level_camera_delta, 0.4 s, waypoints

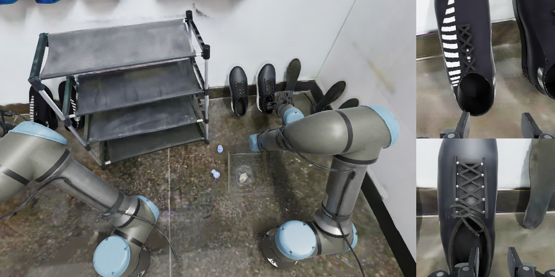R 361 854 825, 6 54 84, 100 -9 -2, 35. L -888 836 650, 1 73 68, 100 5 -7, 57. Camera 1007, -1 82 57, 100 1 0

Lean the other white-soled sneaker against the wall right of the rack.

R499490486500500500503 L499500500500500500531
